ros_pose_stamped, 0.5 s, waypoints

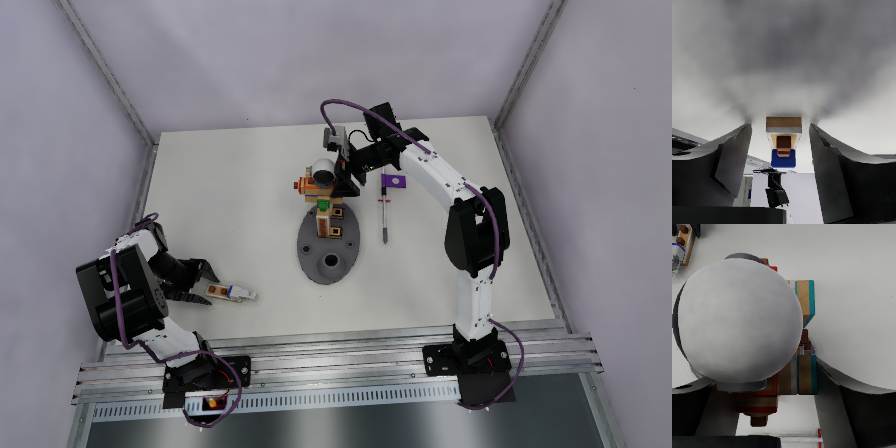R 407 -16 177, 6 85 -53, 99 -10 -4, 63. L 202 322 14, -6 -24 -97, 97 -24 0, 59. Camera -179 4 974, 50 -2 -86, -6 -100 -1
right_pose: {position: {x: 0.4067, y: -0.0157, z: 0.1770}, orientation: {x: -0.653, y: -0.580, z: -0.348, w: 0.340}}
right_gripper: {position: 0.0631}
left_pose: {position: {x: 0.2021, y: 0.3218, z: 0.0138}, orientation: {x: 0.782, y: 0.611, z: -0.098, w: 0.078}}
left_gripper: {position: 0.0590}

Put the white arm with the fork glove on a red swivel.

right_pose: {position: {x: 0.4069, y: -0.0159, z: 0.1769}, orientation: {x: -0.654, y: -0.579, z: -0.347, w: 0.340}}
right_gripper: {position: 0.0218}
left_pose: {position: {x: 0.2021, y: 0.3135, z: 0.0110}, orientation: {x: 0.780, y: 0.610, z: -0.113, w: 0.085}}
left_gripper: {position: 0.0597}
